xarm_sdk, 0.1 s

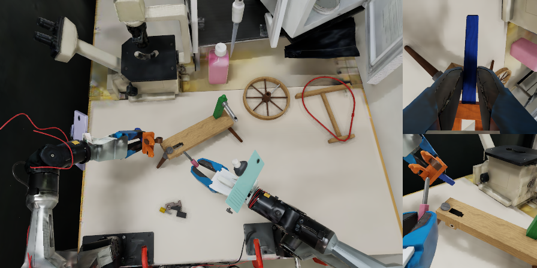R 218 -14 187, 61 76 -25, 78 -63 -1, 12. L 321 155 169, 41 -48 -78, 81 -20 55, 16. Camera 46 -24 984, 32 -1 -95, -7 -100 -1
right.set_servo_cartesian([218.4, -14.2, 187.0, -177.9, -75.8, 49.0])
right.set_gripper_position(73)
left.set_servo_cartesian([320.8, 155.2, 169.2, 145.0, 17.7, 64.1])
left.set_gripper_position(95)

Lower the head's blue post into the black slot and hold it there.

right.set_servo_cartesian([218.4, -14.3, 187.1, -177.7, -75.8, 48.8])
right.set_gripper_position(0)
left.set_servo_cartesian([325.8, 99.4, 205.5, 153.4, 39.7, 81.4])
left.set_gripper_position(0)
